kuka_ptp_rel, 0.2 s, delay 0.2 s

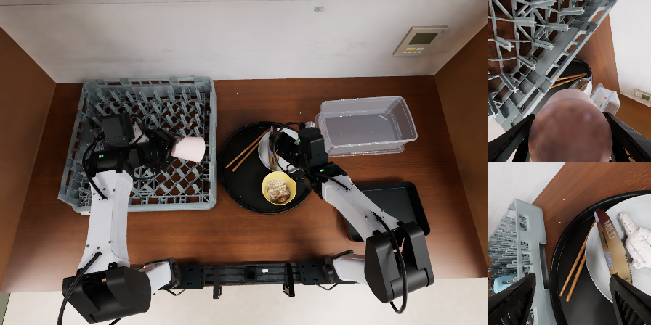R joints 17 86 48 -1 -9 51, 395 -100 149, 68 38 -62, -20 -72 -66, 72. L joints 10 82 73 -51 33 -54, 353 209 235, 49 -48 -73, 60 -42 68, 62. Camera 34 29 919, 36 -1 -93, -3 -100 0

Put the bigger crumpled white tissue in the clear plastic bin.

R: PTP_REL {A1 -0.47, A2 8.52, A3 9.05, A4 -9.22, A5 3.51, A6 -8.91}
R: GRIP(71.8)
L: PTP_REL {A1 -1.53, A2 -3.29, A3 -6.68, A4 5.58, A5 -15.25, A6 5.05}
L: GRIP(21.2)
